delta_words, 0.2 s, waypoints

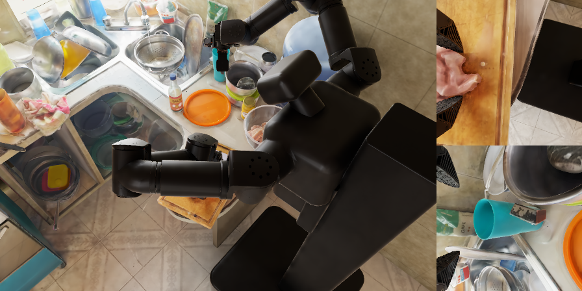R 12 1005 1232, -1 73 68, -100 0 -1, 90. L -40 1197 623, 1 100 -1, -42 0 -91, 65. Camera 1222, 0 82 57, 100 0 0

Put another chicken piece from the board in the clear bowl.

R tipaway 0 L right 0 close 15
